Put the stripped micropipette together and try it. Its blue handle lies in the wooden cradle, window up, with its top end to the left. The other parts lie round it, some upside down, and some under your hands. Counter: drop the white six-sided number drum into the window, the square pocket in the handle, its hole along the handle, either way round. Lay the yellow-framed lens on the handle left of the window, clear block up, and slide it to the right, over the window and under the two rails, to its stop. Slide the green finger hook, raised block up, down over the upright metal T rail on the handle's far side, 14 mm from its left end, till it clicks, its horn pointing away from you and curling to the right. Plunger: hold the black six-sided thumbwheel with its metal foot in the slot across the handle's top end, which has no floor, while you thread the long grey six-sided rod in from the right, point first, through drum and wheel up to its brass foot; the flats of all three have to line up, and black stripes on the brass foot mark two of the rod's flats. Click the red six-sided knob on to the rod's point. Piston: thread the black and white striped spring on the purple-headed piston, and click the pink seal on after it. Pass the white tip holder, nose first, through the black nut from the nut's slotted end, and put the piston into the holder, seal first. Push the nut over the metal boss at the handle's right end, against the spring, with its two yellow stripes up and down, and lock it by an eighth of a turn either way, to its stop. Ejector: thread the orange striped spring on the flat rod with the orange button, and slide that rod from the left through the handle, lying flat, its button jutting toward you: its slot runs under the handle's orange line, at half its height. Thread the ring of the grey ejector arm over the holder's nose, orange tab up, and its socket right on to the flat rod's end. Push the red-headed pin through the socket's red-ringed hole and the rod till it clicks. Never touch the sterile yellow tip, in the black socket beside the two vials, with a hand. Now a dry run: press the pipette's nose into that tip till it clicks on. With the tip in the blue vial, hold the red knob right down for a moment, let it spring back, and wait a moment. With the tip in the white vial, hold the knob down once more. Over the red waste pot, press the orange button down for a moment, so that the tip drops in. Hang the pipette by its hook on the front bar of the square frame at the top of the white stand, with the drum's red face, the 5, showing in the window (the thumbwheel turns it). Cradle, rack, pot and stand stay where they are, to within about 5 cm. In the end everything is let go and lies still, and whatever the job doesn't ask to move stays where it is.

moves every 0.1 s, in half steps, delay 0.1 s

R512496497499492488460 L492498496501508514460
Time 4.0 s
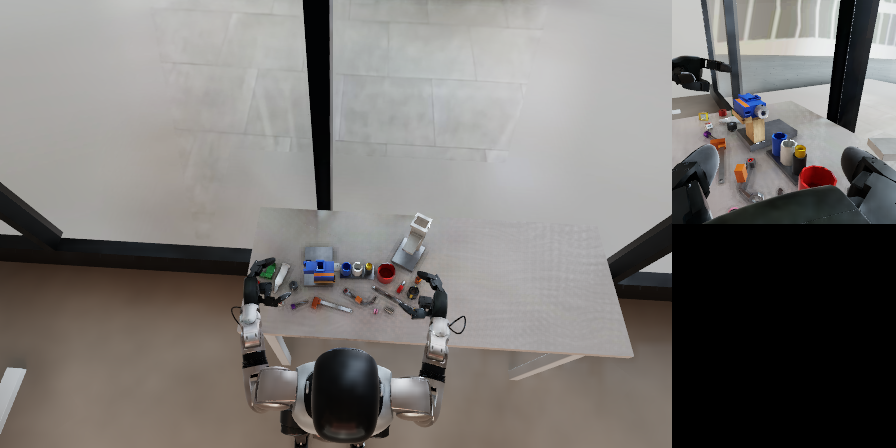C561 R554773350416503554554500584095e557768273 L462770357588501547453498588096e454769280

R526492493499484474460 L484494495501516526460
R534488490498478466460 L478494493500522534460
R534486492498476466470 L477494491500524536469
R536486492498478466482 L477494491500524536480
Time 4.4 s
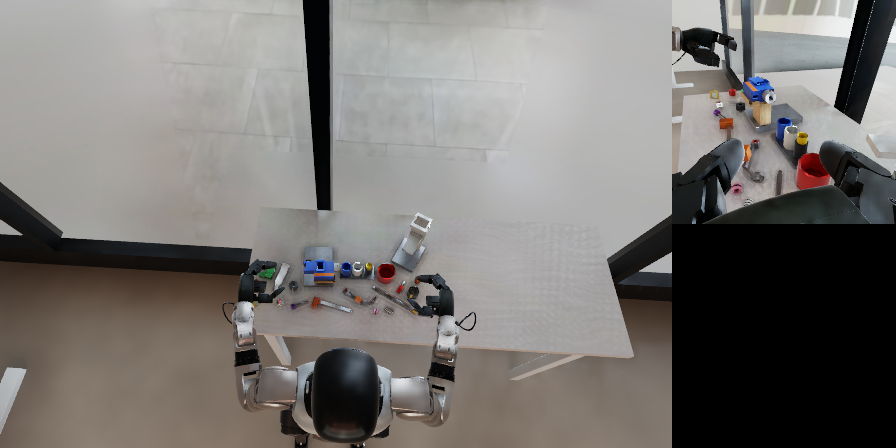C561 R559772348412519543543493590050e564764273 L459769356592516536465490593052e448766281

R540486492498478466491 L475494491500522536490
R540486492500478466500 L476494493502522536500
R542484494500478464500 L474492493502522536500
R542484492500478464500 L474492493502522536500
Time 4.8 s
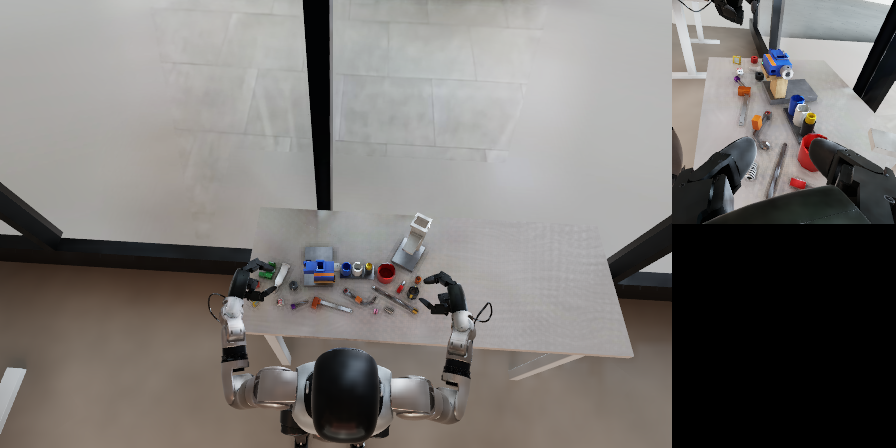C561 R565770346412538529526487596043e571759275 L455768354591536522483484597043e441762283

R542484492500480464500 L472492494502522538500
R540482492500480466500 L472490494502522538500
R540482492500478466500 L470490494502520538500
R530486496501486478500 L478492495501512524500
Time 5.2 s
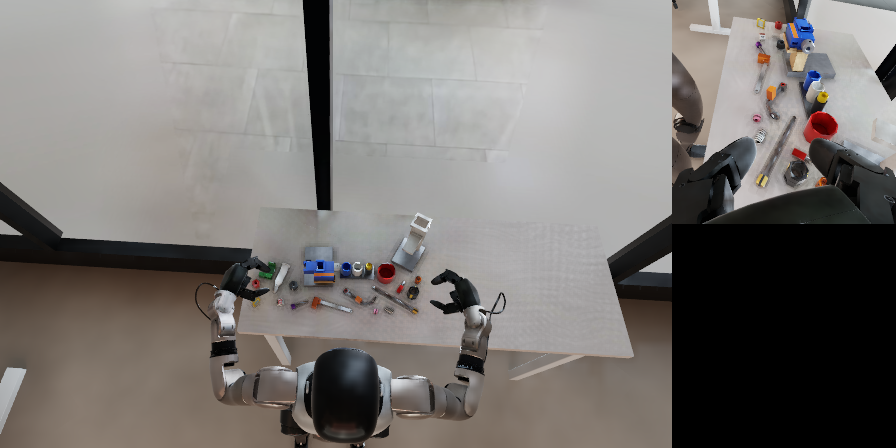C561 R570768345418555518511484598043e576754276 L452767353584554511500481598043e437757285

R528490496499488480500 L480492497501510520500
R528488496499490480500 L480490497501512520500
R530486496501488478500 L476490497503512524500
R520488497501492486500 L482492499503506516500
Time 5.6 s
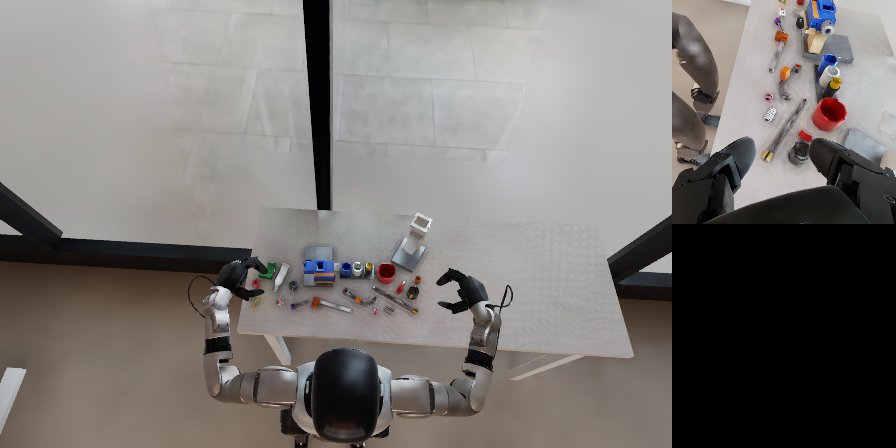C561 R575767343426567509498484599043e579750279 L449766352575566502513482597043e434754286

R518488499501494488500 L482492501503504514500
R520488499501494486500 L482490501503504514500
R524486499503494484500 L480490501503506516500
R524486499501492484500 L480490499503508516500
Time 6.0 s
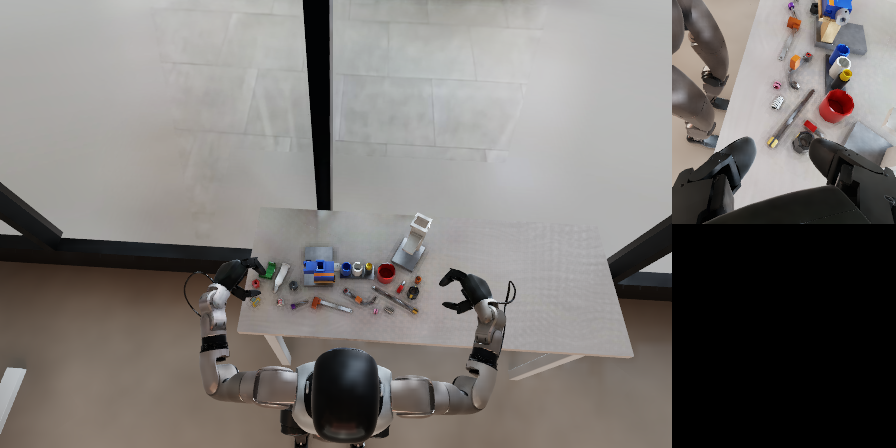C561 R576766343430572505492485599043e580748280 L448766351570571499519482597043e433752287

R520486499501494486500 L480490501503506514500
R516488501502498492500 L484490501502502508500
R512490501 L488490503
R510490501 L488490505
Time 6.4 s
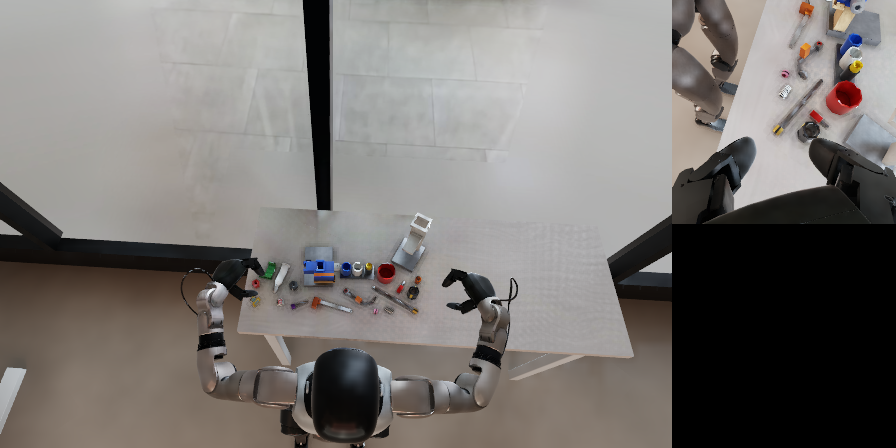C561 R578766342436576501486487598043e581747280 L447766351565576496525484596043e432751287

R508488504 L488490505
R508488504 L488490505
R508488504 L492492502
R508490504 L494494502
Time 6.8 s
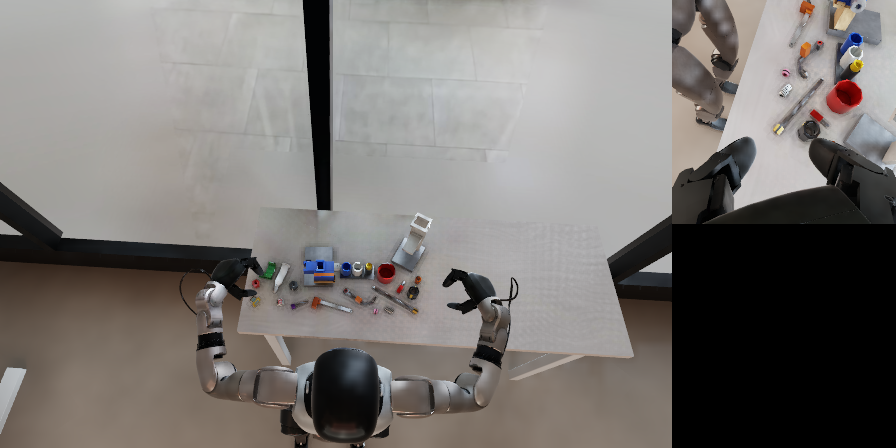C561 R579766342436577501486487598043e581746281 L446765351565576497524483596043e432750287

R506492502 L496496502
R504496502
R500498500
hold
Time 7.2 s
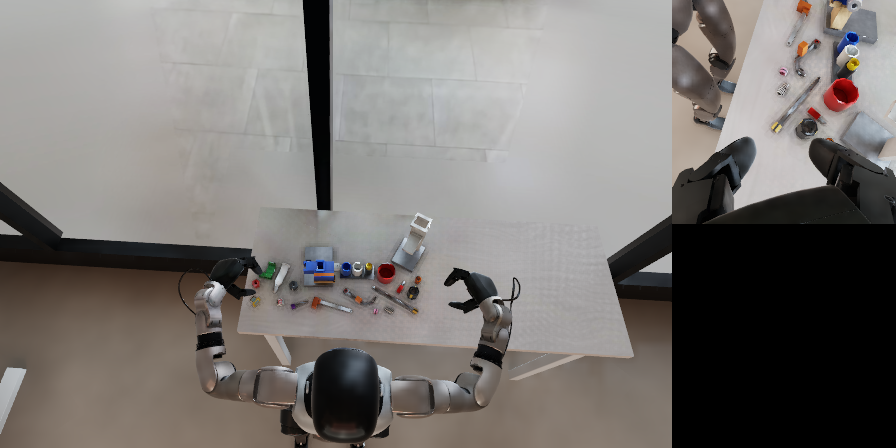C561 R580765342436577503488486598043e581746281 L445765351565576498523483596043e432750288

hold
hold
hold
L508516500499494514489
L514532499497490526489
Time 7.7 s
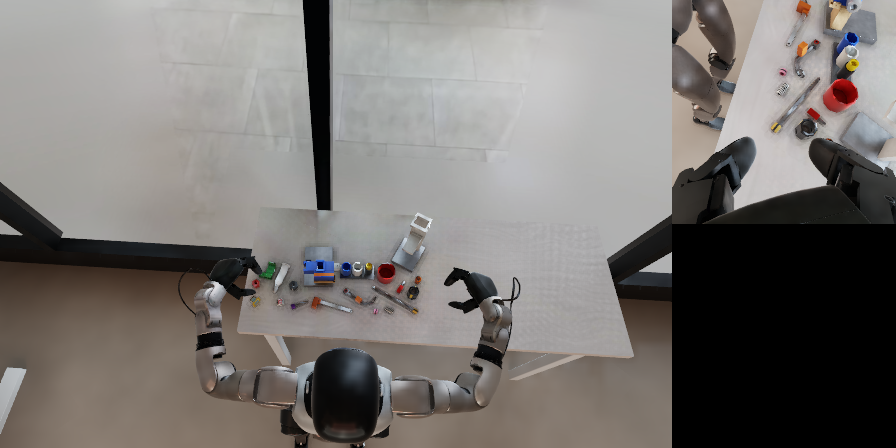C561 R579765342436577503487486598043e581746281 L445765351565576498523483596041e432750287

L518546499498486536492
L518548501498484538500
L520550499498484540500
L520550499498484540500
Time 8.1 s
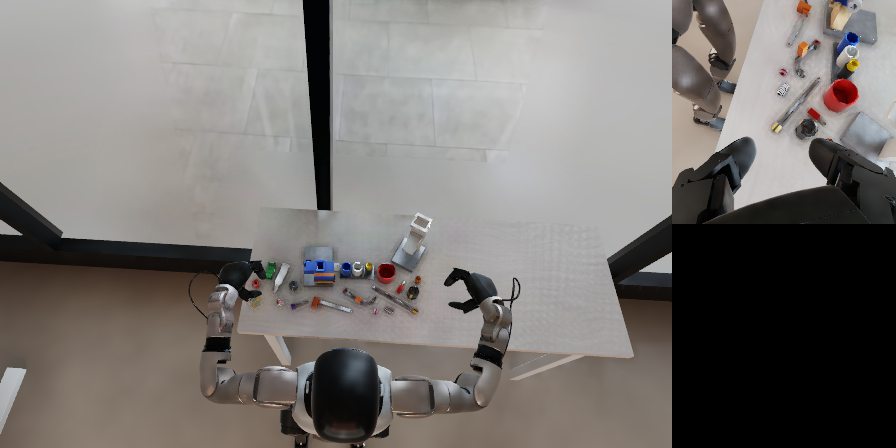C561 R579765342436577503487486598043e581746281 L448771351549587501518488598033e432752285

L520552499498484540500
L518550499498484540500
L518550499500484540500
L518548499500484540500
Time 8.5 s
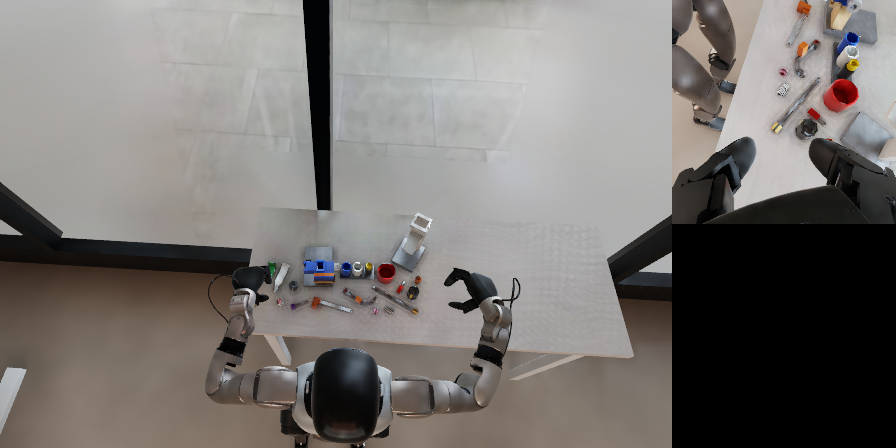C561 R579765342436577503487486598043e581746281 L453781351525597503510494599033e435755286

L518548499500484540500
L516546499500484542500
L516548497498486542500
L514550497498484542500
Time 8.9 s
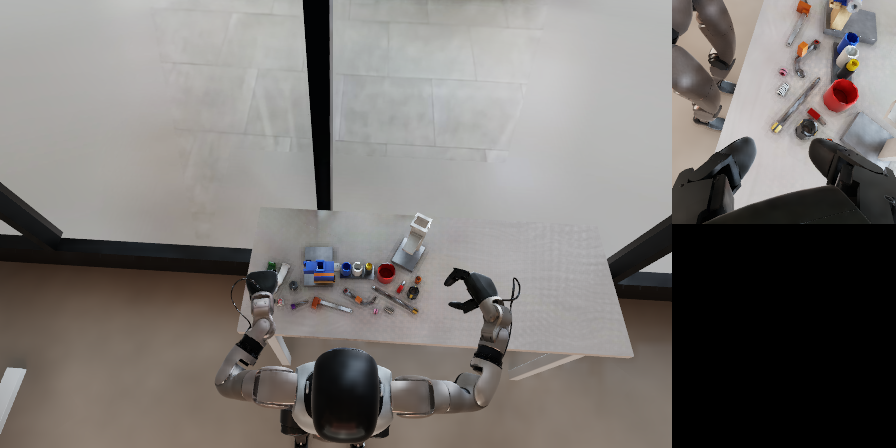C561 R579765342436577503487486598043e581746281 L456789351502600503503497600033e440759289

L510534495500492528500
L506530496501492526500
L506528498501494526500
L508530500501492526500
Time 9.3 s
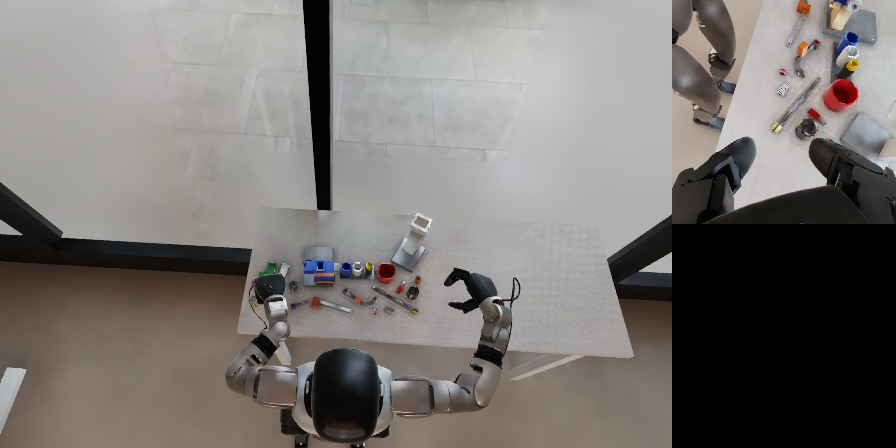C561 R579765342436577503487486598043e581746281 L457795351488599501497498600033e444762292

L506518500501496520500
L506514498501498516500
L508514500501498516500
L510516499501498516500
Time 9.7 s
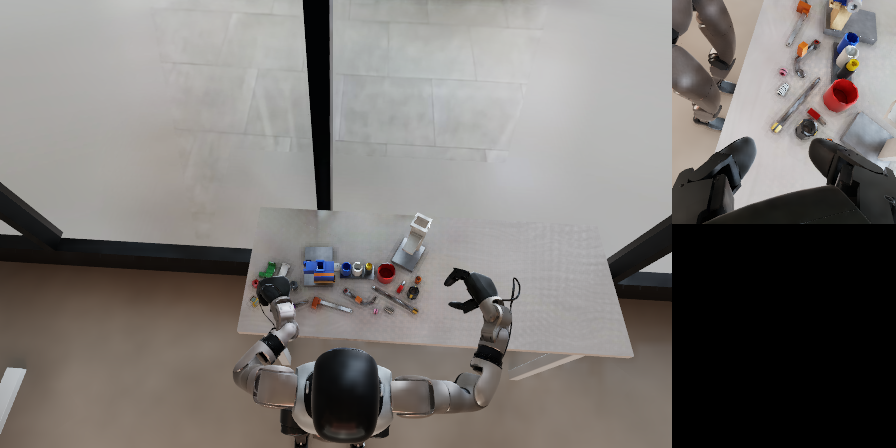C561 R579765342436577503487486598043e581746281 L457799351477597500493499600033e448764294

L508516500503498516500
L506516500503500516500
L508512502503500514500
L508504504503502510500
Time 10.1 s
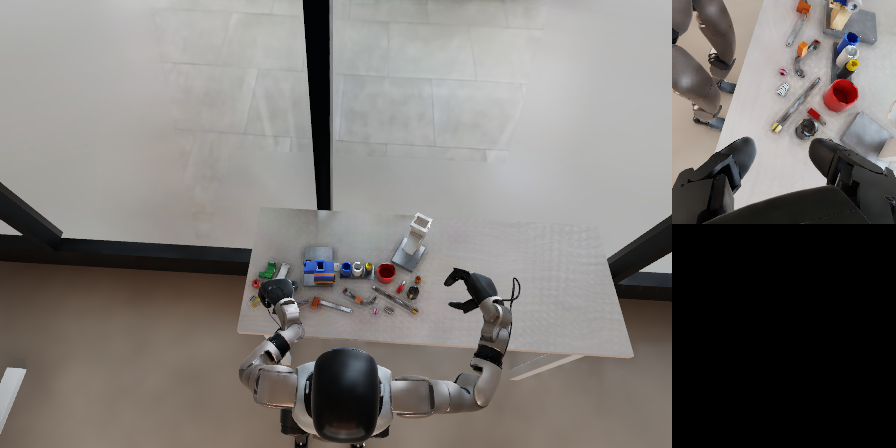C561 R579765342436577503487486598043e581746281 L457802350470595498489499599033e451765295

L510500501502504506500
L512498501502506504500
L512498501502506504500
L512498501502504502500
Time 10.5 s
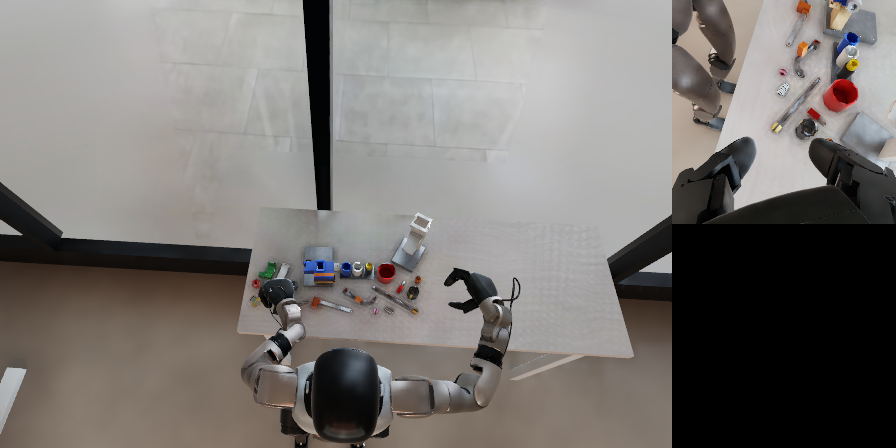C561 R579765342436577503487486598042e581746281 L457803350468595497489499599033e452765295

L510498503504504502500
L508498502
L506498502
L504500500
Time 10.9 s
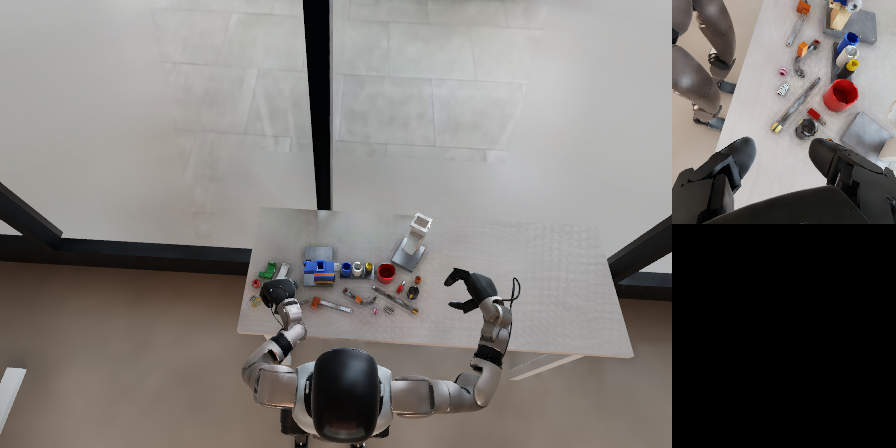C561 R579765342436577503487486598042e581746281 L458803351467594499490497600033e453766295

hold
hold
hold
hold
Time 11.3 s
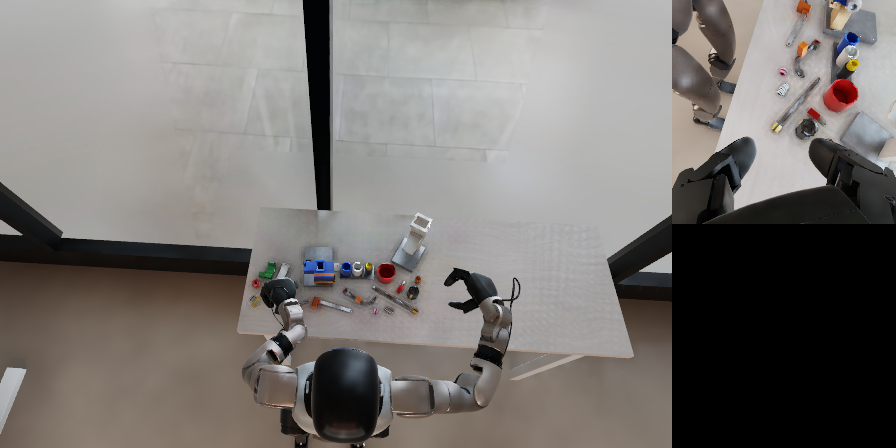C561 R579765342436577503487486598042e581746281 L458803351467594500491497600033e453766295

L502508500
L502516500
L500520498
L498516498
L496516498
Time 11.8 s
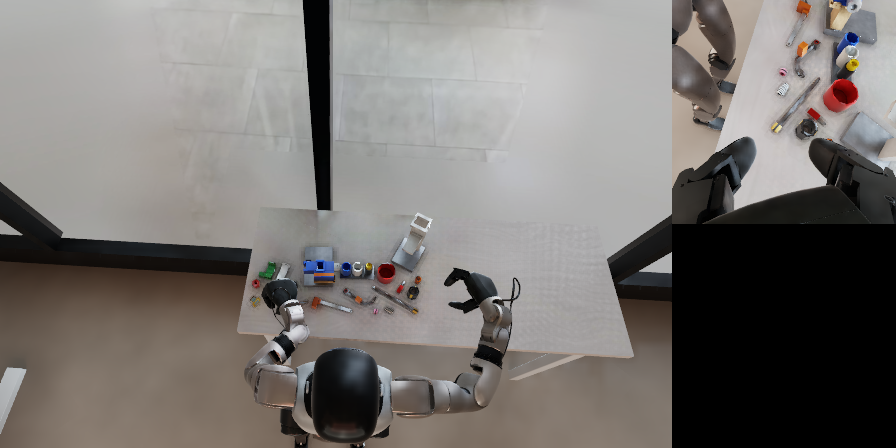C561 R579765342436577503487486598042e581746281 L459804351467594501491496600033e454766295

L496518498
L496516498
L496514498
L496512498
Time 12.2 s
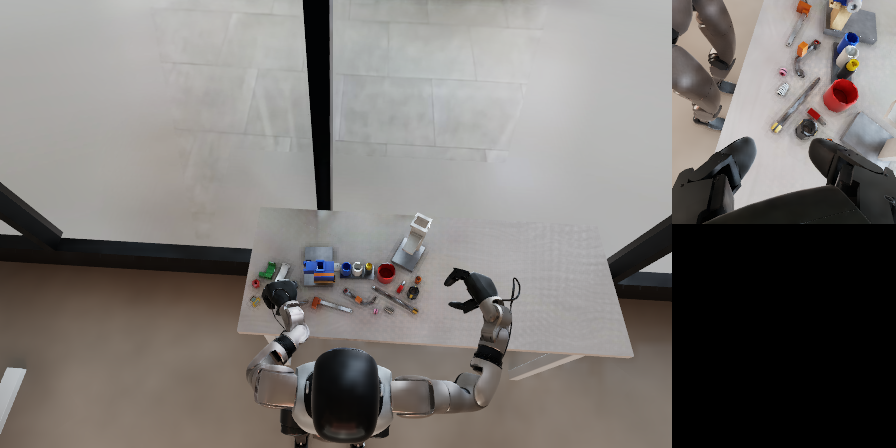C561 R579765342436577503487486598042e581746281 L458807351467594501491496600033e455767295

L498508498498500498474
L500506498498500498474
L500504498498500498484
L500504498498500500493
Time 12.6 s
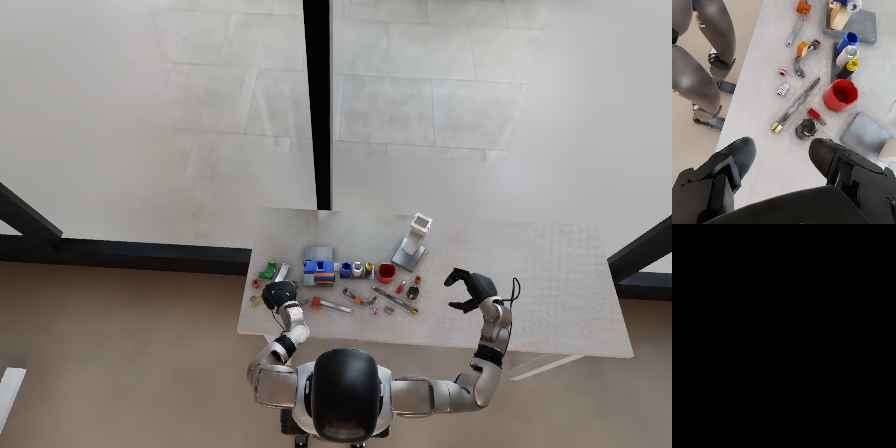C561 R579765342436577503487486598042e581746281 L458807351467594501491496600016e456767295

L500504498498500500493
L500502498498500500493
hold
hold
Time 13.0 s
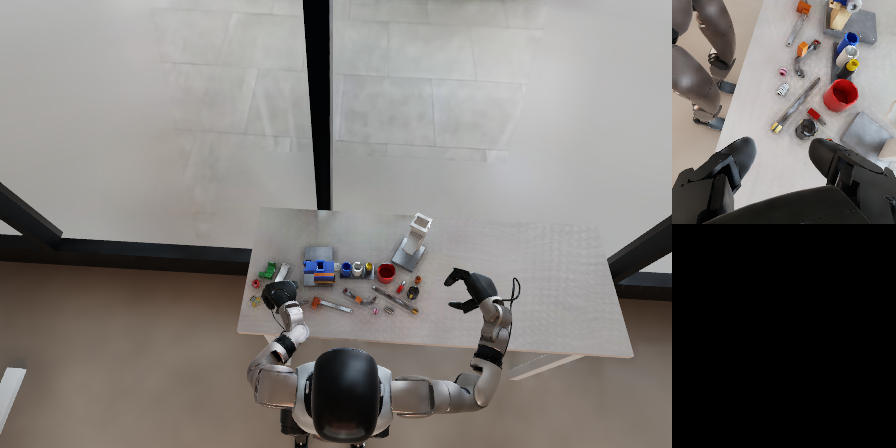C561 R579765342436577503487486598042e581746281 L458807351467594501491496600016e456767295

hold
hold
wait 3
L500482498498514500490
L502462500496528502490
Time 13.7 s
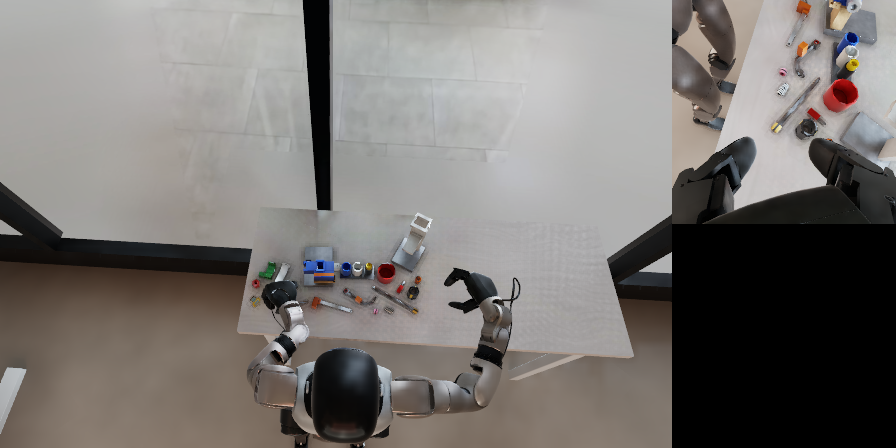C561 R579765342436577503487486598042e581746281 L458807351467594500492497600016e454766295

L510444505498540502490
L521436513502544502490
L523436513502544502490
L523438513500544502490
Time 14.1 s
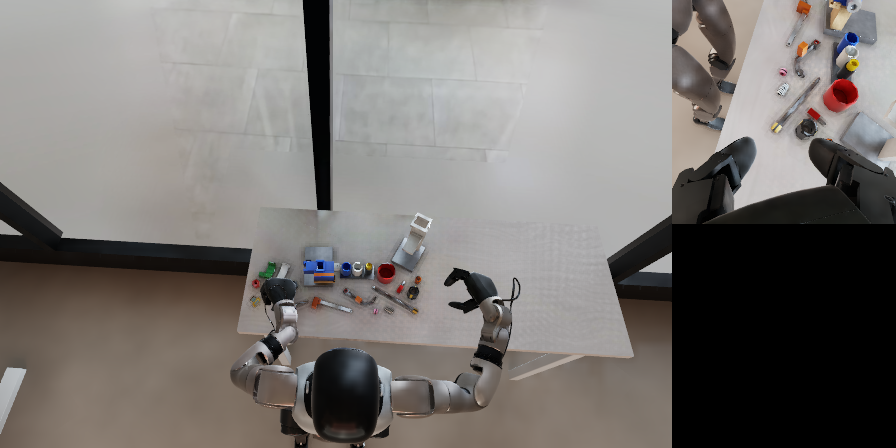C561 R579765342436577503487486598042e581746281 L458799350465594503513501599016e445762294

L525438515500542500490
L527436519500542500490
L529438522502542500490
L529438524502542500490
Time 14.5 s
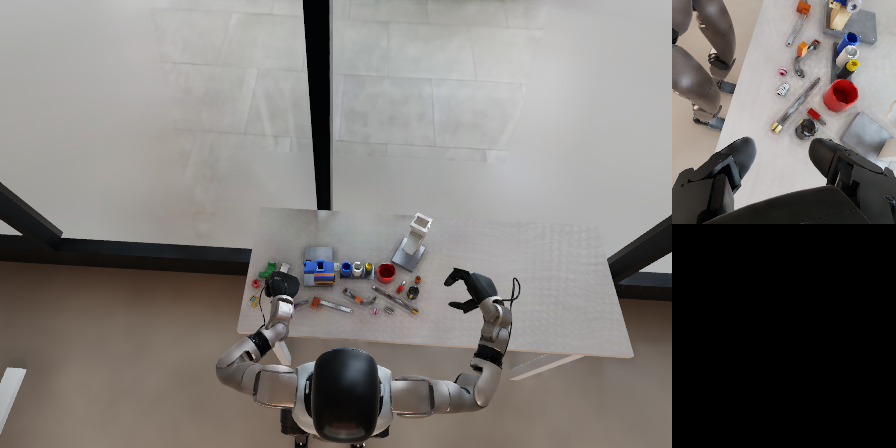C561 R579765342436577503487486598042e581746281 L461791352465593509538505592016e438755295

L532440526502542500490
L533440526502542500490
L538444528502542498490
L538446530502540498490
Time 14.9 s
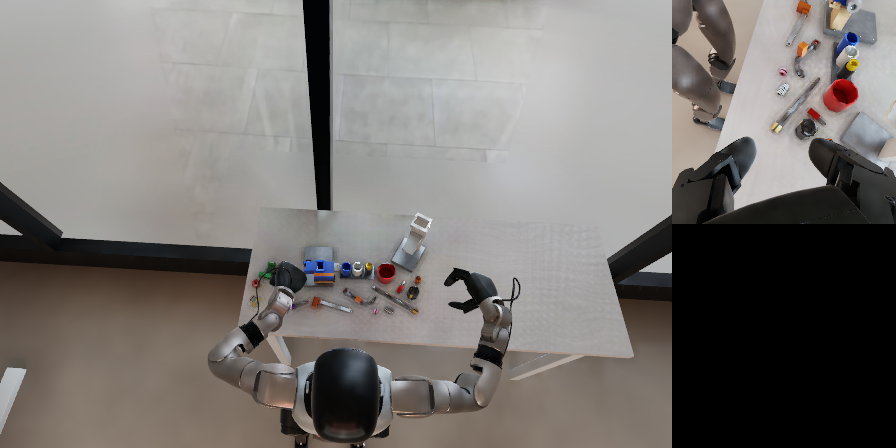C561 R579765342436577503487486598042e581746281 L467781355467593517563509577016e435748300

L538450534502540500490
L536454534502540500490
L538460534500540500490
L540464534500540500490
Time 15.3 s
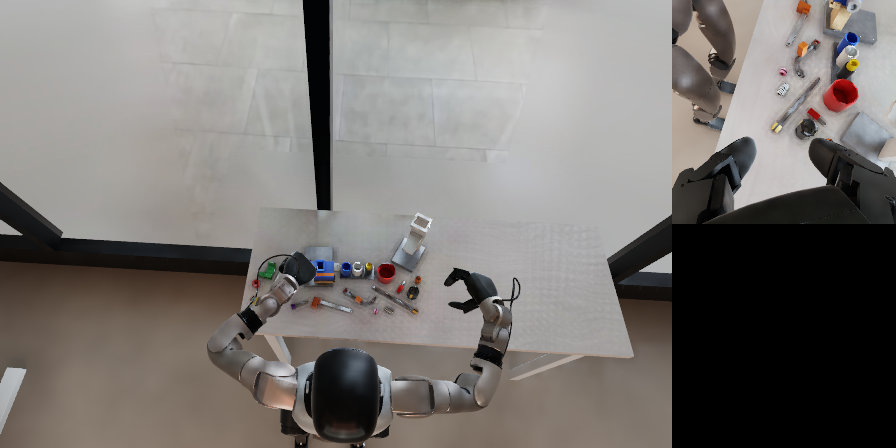C561 R579765342436577503487486598042e581746281 L473775359470593523579511560016e436744305

L542468536500540498490
L544474536498540498490
L546480538498538498490
L546486538498538498490
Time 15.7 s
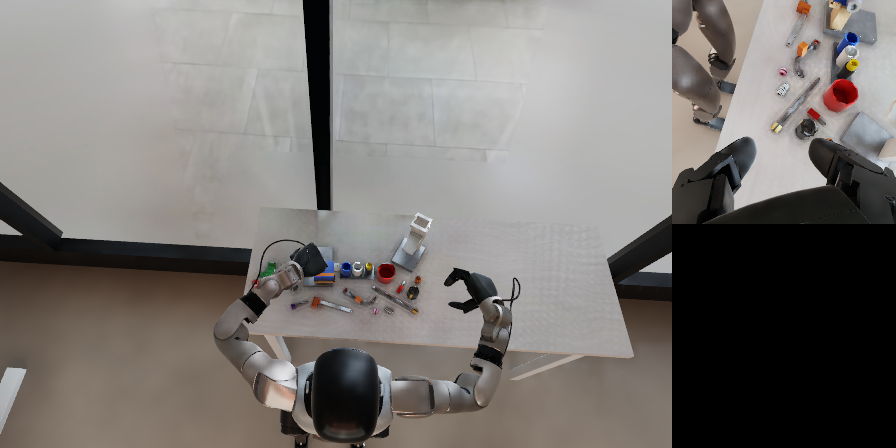C561 R579765342436577503487486598042e581746281 L480772365474593528592514538016e440740312

L528488527500524496490
L519494523500520498490
L523496523502520496490
L528494529504522496490
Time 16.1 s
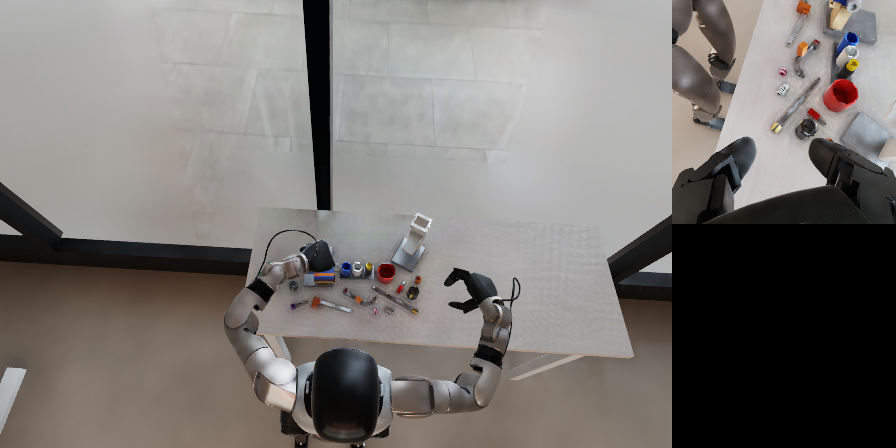C561 R579765342436577503487486598042e581746281 L486773368479593529597516518016e446737318

L515492521504514496490
L509494518504512496490
L509494514504512494490
L511494515504512494490
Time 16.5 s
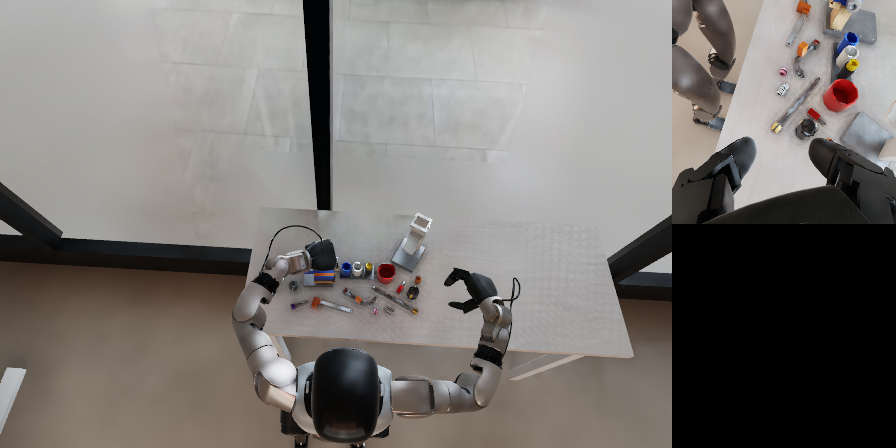C561 R579765342436577503487486598042e581746281 L488776370480593530598517510016e450736321

L511494513504510494490
L511496513504510494490
L511496513504512494490
L509492512504508496490
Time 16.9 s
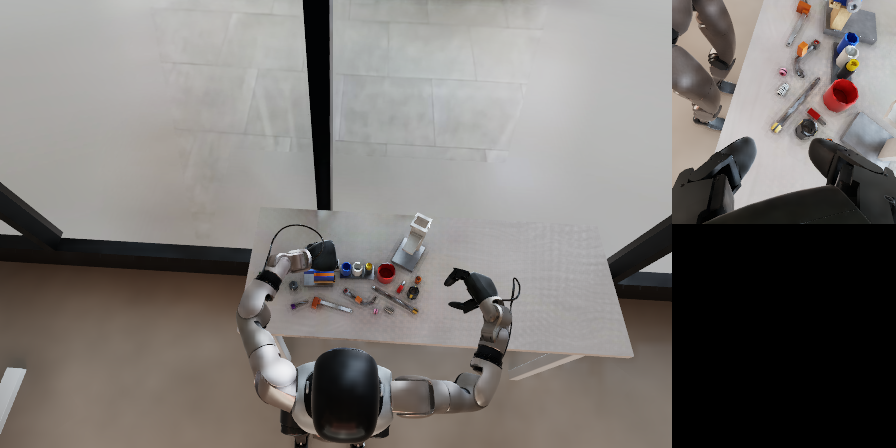C561 R579765342436577503487486598042e581746281 L488778371483593531598517503016e453736322

L507486510502502496490
L508484508502500494490
L508484508504500494490
L508482508504500492490
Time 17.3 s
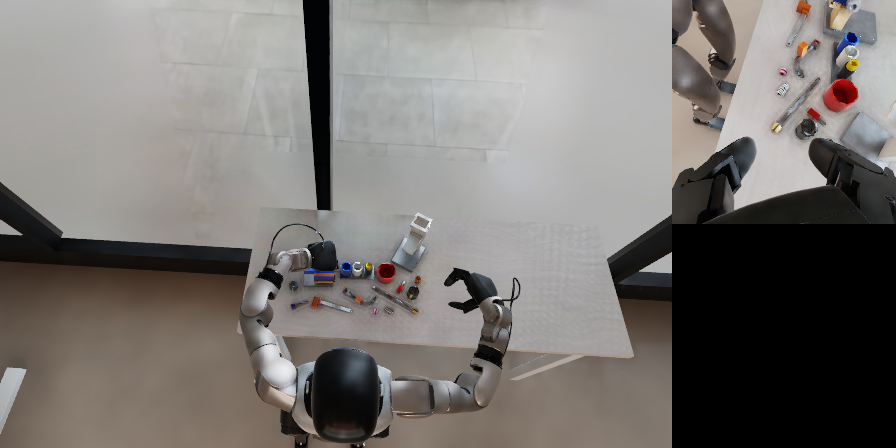C561 R579765342436577503487486598042e581746281 L488779371483593531598518500016e454735323

L510482507504500492490
L508484508504500494490
L504486508504498494490
L504490506
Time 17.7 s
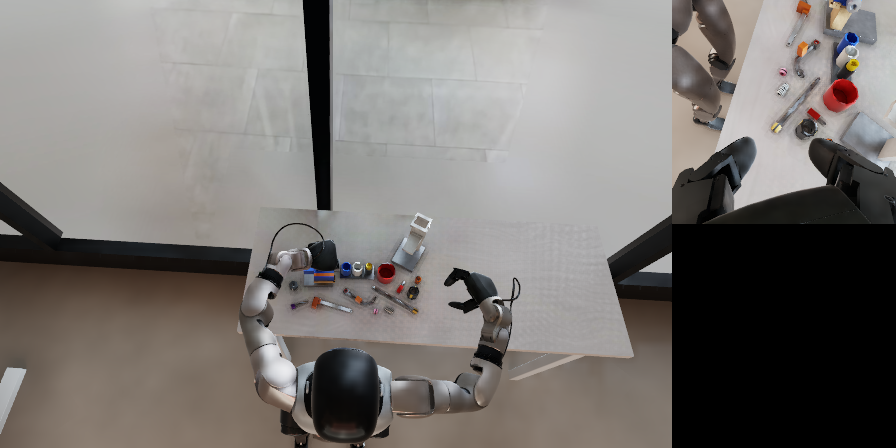C561 R579765342436577503487486598042e581746281 L489778372484593532599517500016e454735323

L502494504
hold
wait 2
L498502500496502504490
L498504498492504506490
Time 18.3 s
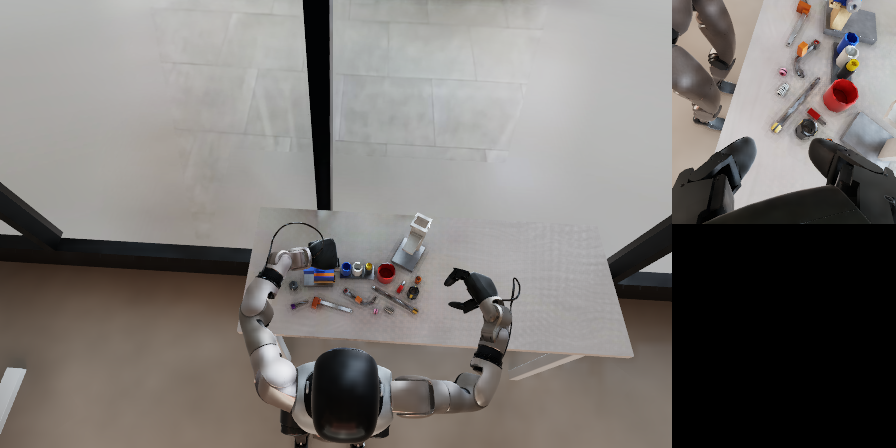C561 R579765342436577503487486598042e581746281 L490777372486593533599515500016e455735323

L494512498492504506490
L494518494494502504490
L496518496
L498514496
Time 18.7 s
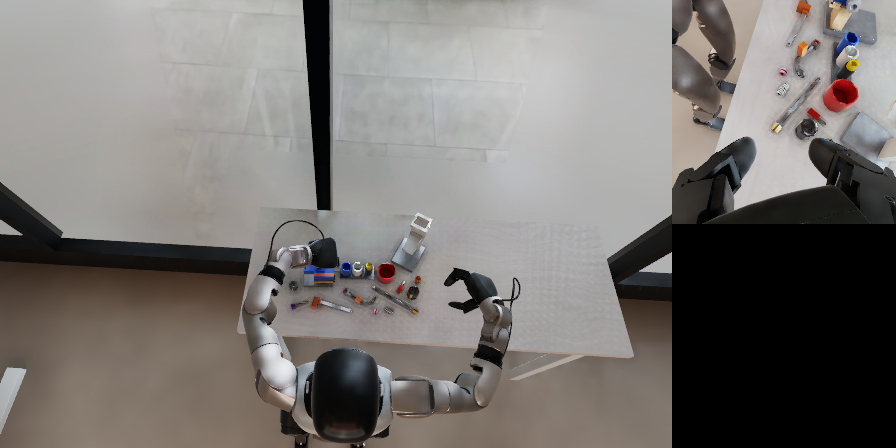C561 R579765342436577503487486598042e581746281 L490777372485594531599516499016e457734324

L500514498
L502514496
L502512496
L502510496498500500490
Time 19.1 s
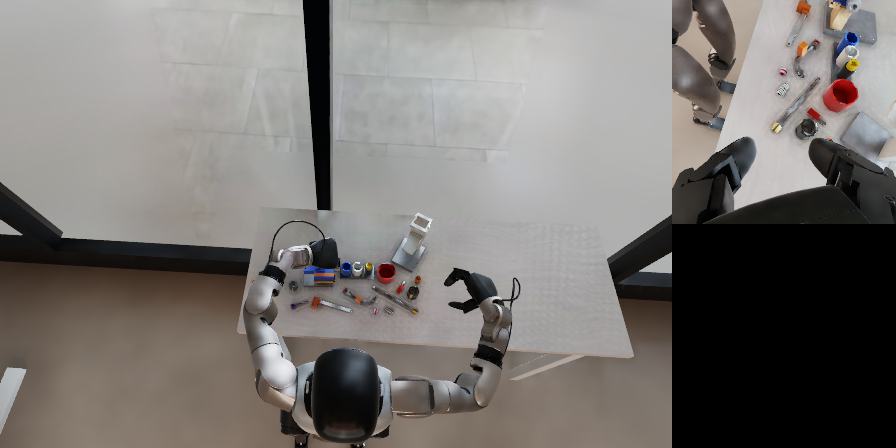C561 R579765342436577503487486598042e581746281 L490778373486594531599516499016e457734324

L500510496499502490490
L498512496499502480490
L492512498499500478490
L490510499499500478490
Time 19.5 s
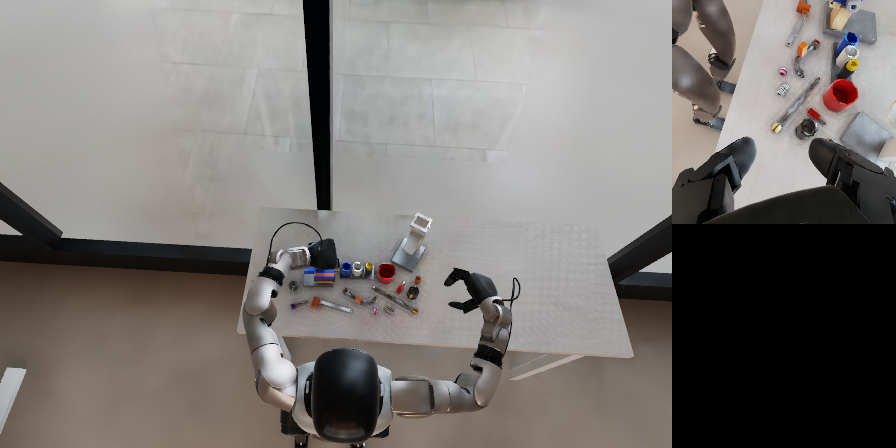C561 R579765342436577503487486598042e581746281 L490779372495595531600505498016e456735324

L492510498499500488490
L494508496
L496508496
L496508496
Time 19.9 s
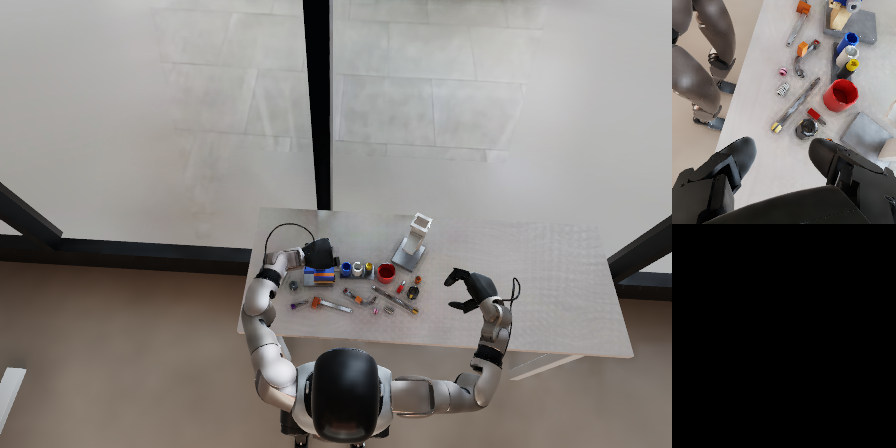C561 R579765342436577503487486598042e581746281 L490779372501595531600499498016e456736323

L496508496
L498508496
L498508496
L498508496
L498508496
L498508496
L498506498
L498506498
L498506498
L498506498
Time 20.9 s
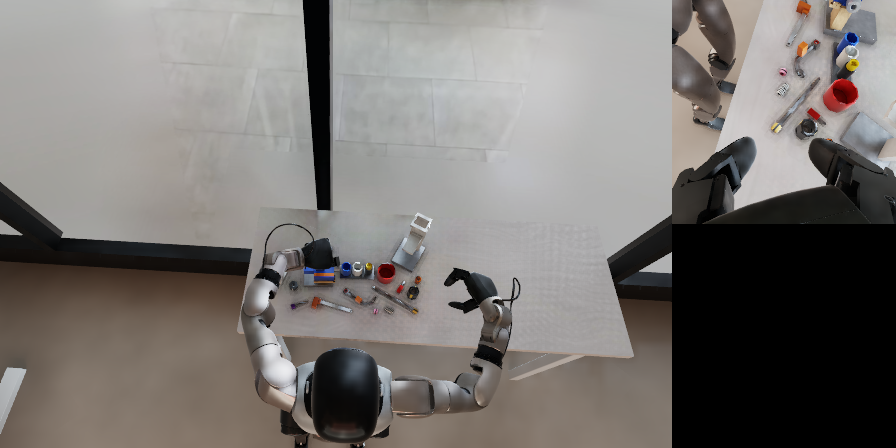C561 R579765342436577503487486598042e581746281 L490779373502595531600499499016e455736323

L500504498
L500504498
L500504496
L500504496
L500504498
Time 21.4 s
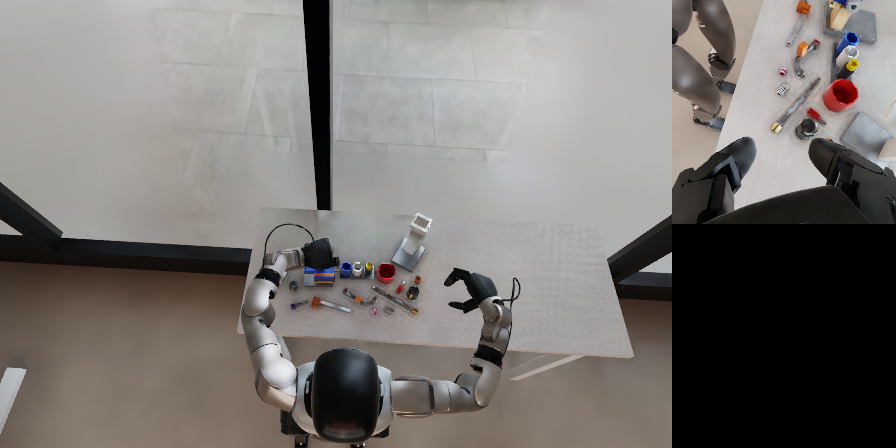C561 R579765342436577503487486598042e581746281 L490779373502595531600499498016e455736323

L500504498
L498504498
L500504498
L500504498
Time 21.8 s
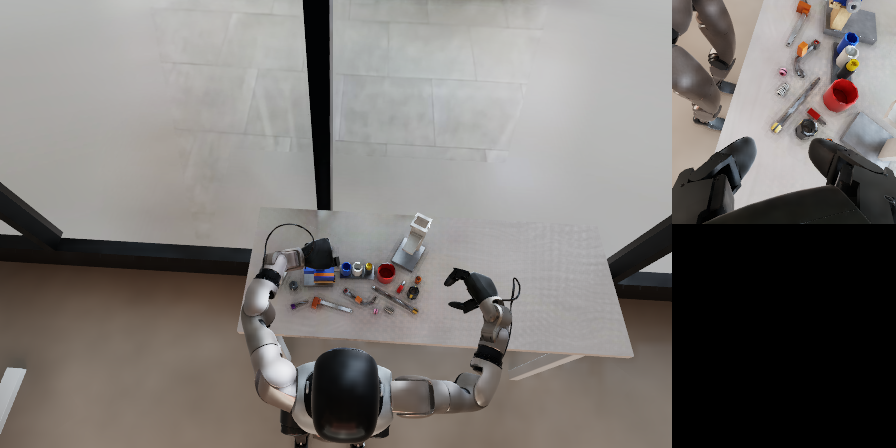C561 R579765342436577503487486598042e581746281 L490779373502595531600499499016e455736323

L500498498498500506490
L500492498499500514490
L498490496499500522490
L496490498499500524490
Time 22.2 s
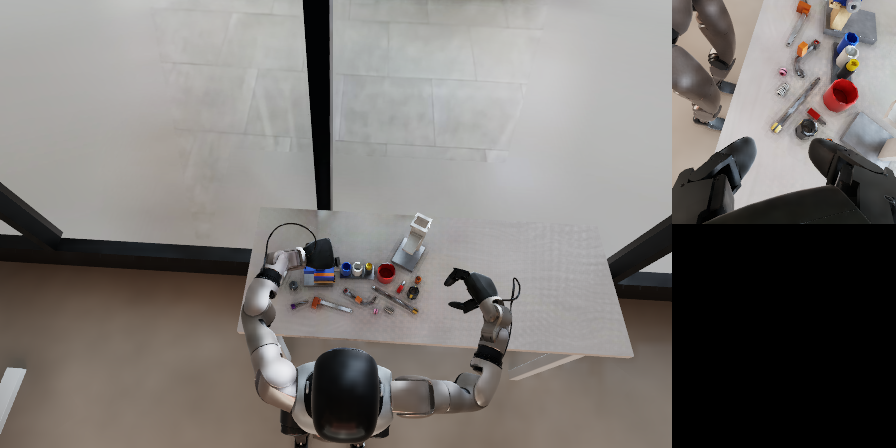C561 R579765342436577503487486598042e581746281 L490779372494595531600506499016e456735324

L496490500499500516490
L500488504
L500488504
L502488506
